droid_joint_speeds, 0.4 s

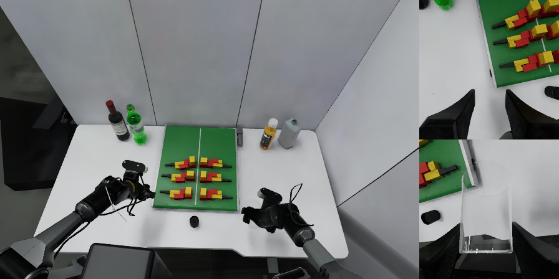R joints 20 68 -33 11 45 27, 193 -210 130, 20 23 -95, -25 -93 -27, 61. L joints -29 72 -47 10 44 -21, 267 195 182, 40 -9 -91, -22 -97 0, 42. Camera -88 -39 1027, 57 0 -82, 4 -100 3

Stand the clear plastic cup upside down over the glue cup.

[0.40, 0.53, -0.28, 0.94, -0.15, 1.07, 0.45, 0.00, 0.00, 0.00, 0.00, 0.00, 0.00, 0.57]
